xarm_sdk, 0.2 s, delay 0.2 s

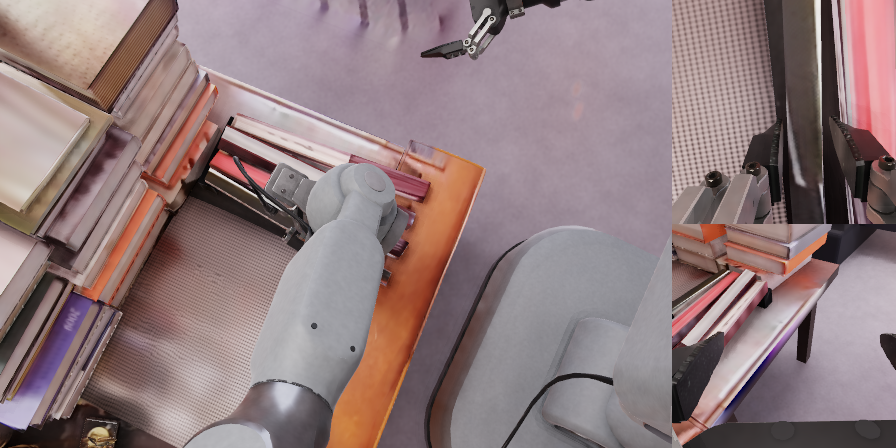R 416 -278 190, 76 52 -40, 57 -82 1, 100. L 444 32 39, 27 -1 -96, -2 -100 0, 30. Camera 289 194 965, 11 -20 -97, -88 -48 0
right.set_servo_cartesian([416.1, -278.1, 189.8, 179.1, -66.6, 35.4])
right.set_gripper_position(850)
left.set_servo_cartesian([444.0, 32.1, 39.4, 180.0, -16.0, -1.1])
left.set_gripper_position(251)

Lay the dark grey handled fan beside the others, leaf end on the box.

right.set_servo_cartesian([415.9, -278.0, 189.6, 179.2, -66.6, 35.3])
left.set_servo_cartesian([438.3, 36.1, 81.6, 180.0, -16.0, -1.1])
left.set_gripper_position(245)
